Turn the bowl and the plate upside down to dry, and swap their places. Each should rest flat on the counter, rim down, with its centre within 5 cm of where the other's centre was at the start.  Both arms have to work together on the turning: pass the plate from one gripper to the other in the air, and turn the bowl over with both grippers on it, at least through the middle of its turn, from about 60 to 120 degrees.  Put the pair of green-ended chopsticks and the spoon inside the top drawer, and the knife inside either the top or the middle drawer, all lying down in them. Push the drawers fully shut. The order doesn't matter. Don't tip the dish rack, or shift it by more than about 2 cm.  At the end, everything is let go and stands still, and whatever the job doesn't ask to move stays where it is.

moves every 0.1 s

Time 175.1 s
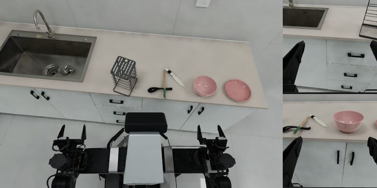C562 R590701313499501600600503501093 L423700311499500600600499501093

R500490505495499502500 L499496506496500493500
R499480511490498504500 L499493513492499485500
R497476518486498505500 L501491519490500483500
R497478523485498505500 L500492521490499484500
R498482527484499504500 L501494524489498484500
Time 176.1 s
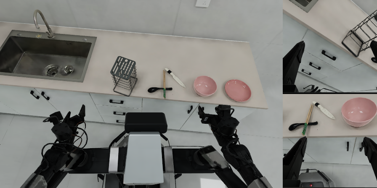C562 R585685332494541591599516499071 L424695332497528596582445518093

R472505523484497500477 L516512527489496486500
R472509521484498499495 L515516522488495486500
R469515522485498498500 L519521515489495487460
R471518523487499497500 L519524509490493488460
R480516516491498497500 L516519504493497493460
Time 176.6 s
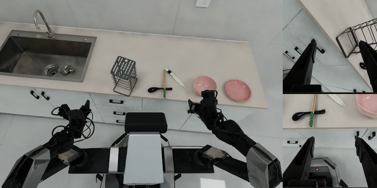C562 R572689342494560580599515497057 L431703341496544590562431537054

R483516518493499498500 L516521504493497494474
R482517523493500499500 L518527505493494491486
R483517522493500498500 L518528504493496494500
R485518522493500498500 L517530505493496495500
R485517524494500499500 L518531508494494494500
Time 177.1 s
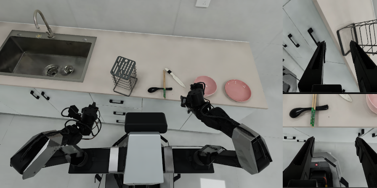C562 R565696351495568573599512495057 L439713344494551586546425548034

R485517525495500499500 L518534508493495495500
R487519525495500498500 L517535510494496496500
R487519526495500498500 L516534512495495497500
R488519527495500498500 L516536513494494497500
R488520526495500498500 L516535514495495497500
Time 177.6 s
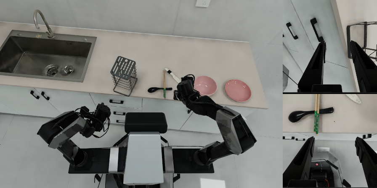C562 R559704363497573568599509494057 L448728350491558581533425557034

R488520525496500498500 L516533517496495497500
R488520525496500498500 L515533517496495498500
R492514517497499499500 L509522511497497499500
R493515516497499499500 L509523511498497499500
R492517519497500499500 L511526514499495497500
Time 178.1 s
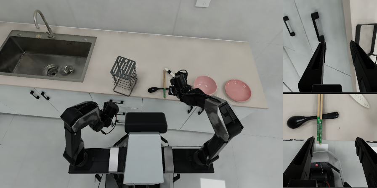C562 R554710372499577564600507494057 L454740358488561578524425562034

R489521523496500498500 L513535516497494497500
R492517516496500498500 L509524510497497499500
R492518515497500498500 L508524510498497499500
R491520517497500498500 L510529511499495498500
R490522518496500498500 L510535512498495498500
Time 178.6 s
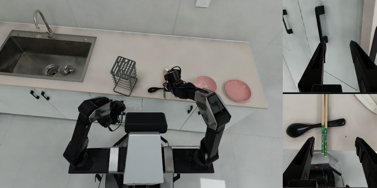C562 R550718380501579561600504493057 L459753364484564576515426566034

R492518513496500498500 L507526507498497499500
R494516510497500499500 L505521505499497499500
R494514509498500499500 L505520504500497499500
R494514508 L505520503499498499500
R494512507498500499500 L503518501499498500500
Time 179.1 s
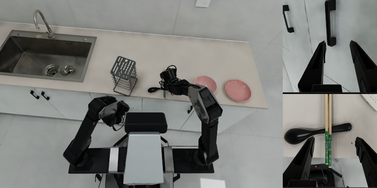C562 R547724385503582558600502493057 L462763367482565574510426567034

R496510506 L503514501
R496509505 L503511501499499499500
R497508503 L502510501
R497507503499500499500 L501509501499499500500
R496506504 L501510500
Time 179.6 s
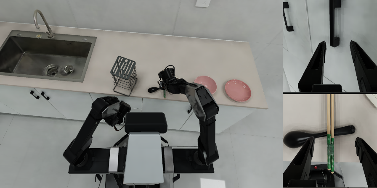C562 R546726387503582557600501493057 L463766368482565574507426567034

R496507504 L501510500499499500500
R498506502 L500508499
R499504501 L499505499
R499502501 L499503499
L499502499
L499502499
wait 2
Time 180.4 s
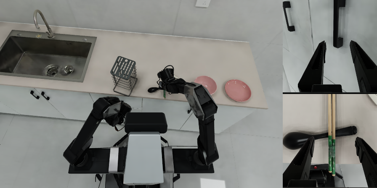C562 R545728388504583556600500493057 L463769368481565573507426567034

hold
hold
hold
hold
R500512508499499500477 L495509510500499500492
R499525516499499500477 L490518521500499500492
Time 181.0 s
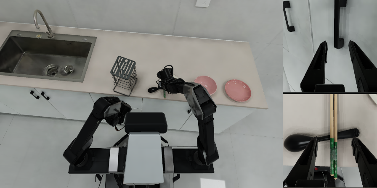C562 R544730390503582557600501493042 L463771370481565573507426567029

R501526514499499499488 L489517520500499500495
R502525512 L489514517
R501523513 L492514518
R501520513 L493513519
R503520510 L493513515
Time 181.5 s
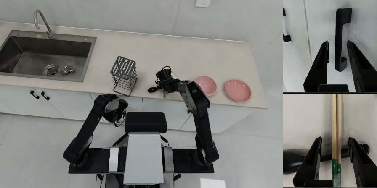C562 R544741396504582556600500494036 L459778378481565573507426567026

R502511505499500500465 L497507509500500500474
R501504502499500500465 L499502504500500500474
R501500501499499500479 L499501501500500500488
R501500500500499500488 L499502499499500500491
R501501499499500500488 L499502499499500500491
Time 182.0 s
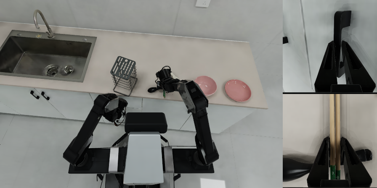C562 R544742398504582556600500494013 L459779380481565574506426567010

R501500499499500500488 L499502500499500500491
R501497499 L498502490
R501492499 L497502480497500500491
R498489495500498501490 L495502468495500501491
R496487491501496501490 L494503459494501501491
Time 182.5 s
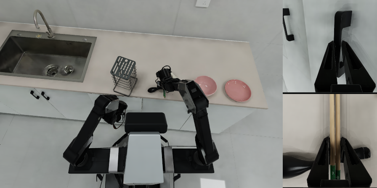C562 R544741396503583556600500495013 L458779373482566573505427568010

R497488493501497500490 L495503468495501501491
R495490492500497500490 L495502468494501502491
R495490491500496500490 L495502465493501501491
R496489491500496500490 L494503461493501502491
R495489489500495501490 L495502460493501502491
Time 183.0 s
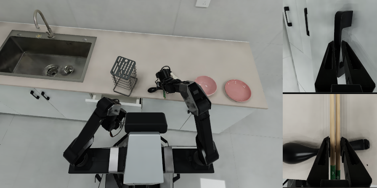C562 R542737393501583556600500500013 L457779358482571568505432573009

R494489487500495500490 L494502459492502501491
R494489487500495500490 L495503461492502501491
R492488486500495500490 L495503461493502501491
R493488485500494500490 L495503459493502501491
R493489485500494500490 L495503459492502501491
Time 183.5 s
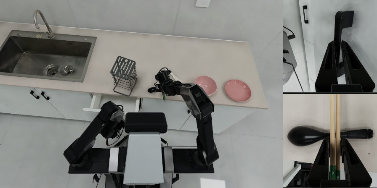C562 R539733387496583556600499507013 L455779342482576562505438578009

R494490488500496501490 L496503465492502502491
R495492490500496501490 L496503472493502502492
R496493491500496500490 L497503476494502501492
R497494492500497500490 L497503479495502500492
R497495494 L498503482495502501492
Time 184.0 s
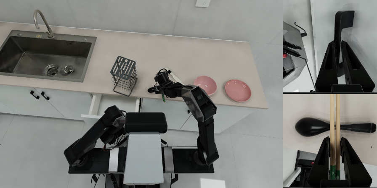C562 R537730383493583556599500512014 L454779332483580558506442581009

R498496495500498500490 L498503485496501501492
R499496495 L498503486496501501492
R499496494500498500490 L498503486496502500492
R499497495 L499503489496502500492
R500497497 L499503494496501501492
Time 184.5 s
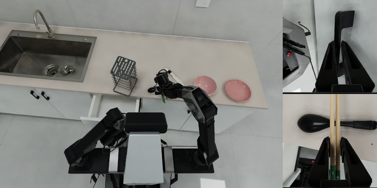C562 R537729381493583556599500513014 L454779328483581556507444582008

R500498499 L500503499497501501492
R500498499 L499503499497501501492
R500498499 L499503498
R500498499 L499503498
R500498499 L499503498
R500498499 L499503498
R500499499 L499503498
R500499499 L499503498
L499503498
R500498499 L499503498
R500498499 L499503498
R500498499 L499503498
L499503498
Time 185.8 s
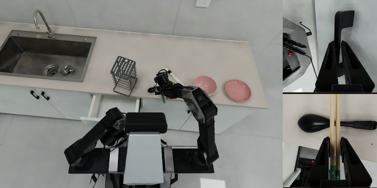C562 R536729381493583556599500514014 L454779328483581556507445583008

L499503498
L499503498
L499503498
L499503498
L499503498
R493500487500494499490 L499503498
R486500474501488498490 L499503498
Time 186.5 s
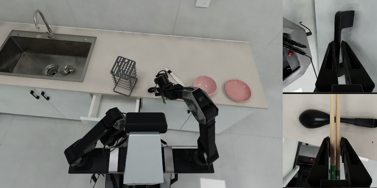C562 R535729378491583555598498519014 L454779328483581556507445583008

R482499470502487498490 L499503498
R481501470503487499490 L499503498
R480503469503487499490 L499503498
R482505471502488498490 L499503498
R481507472502487498490 L499503498
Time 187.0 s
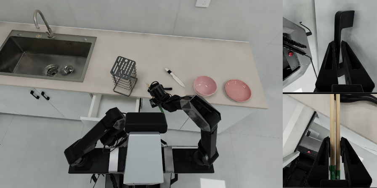C562 R526731363481581555591494541014 L454779328483581556507445583008

R480510472503487498490 L499503498
R481511474502488498490 L499503498
R480513474502487498490 L499503498
R479514475503487498490 L499503498
R481516476502488498490 L499503498
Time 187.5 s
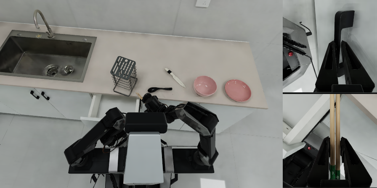C562 R516736350470579553579490560014 L454779328483581556507445583008

R477518481501488497490 L499503498
R471519486502487497490 L499503498
R475516490501490497490 L499503498
R473515499501491498490 L499503498
R468514507501491499490 L499503498
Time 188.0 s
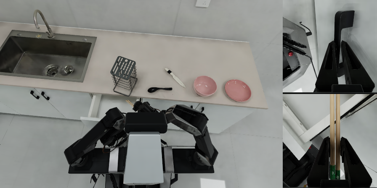C562 R504742346464579549566484574014 L454779328483581556507445583008

R469515509501492499490 L499503498
R468514511501493498490 L499503498
R467514514501493498490 L499503498
R465514516501493498490 L499503498
R479512510500496498490 L499503498
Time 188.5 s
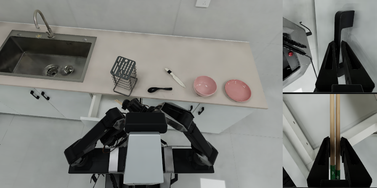C562 R488747352459579546556481581014 L454779328483581556507445583008

R478512510500496499490 L499503498
R472513511500494498490 L499503498
R466513515501493499490 L499503498
R467517515501493499490 L499503498
R468518515501493498490 L499503498
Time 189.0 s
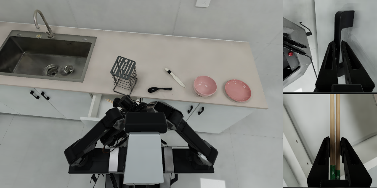C562 R474751358455579543545479587014 L454779328483581556507445583008

R474517512500494498490 L499503498
R478523512500496499490 L499503498
R481531513500496499490 L499503498
R488528509 L499503498
R496533508 L499503498
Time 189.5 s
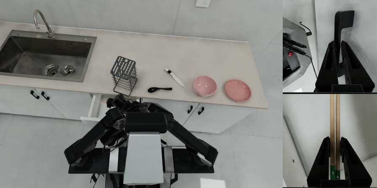C562 R465760362454579539538478590014 L454779328483581556507445583008

R499537508 L499503498
R499537509501500500490 L499503498
R502541507 L499503498
R502538506 L499503498
R502533506 L499503498
